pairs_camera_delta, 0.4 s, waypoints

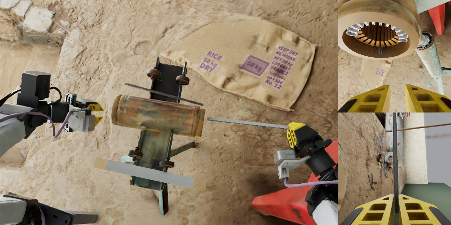R 325 39 824, -44 -78 44, -1 -49 -87, 4. L -196 2 874, 83 2 56, -13 98 15, 15. Camera 1654, 0 -32 -95

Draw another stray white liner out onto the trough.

R: position x=+0 y=+0 z=+0 grip=-4 | L: position x=+2 y=-15 z=-16 rotation rx=+6.8 ry=+2.8 rz=+0.2 grip=+1
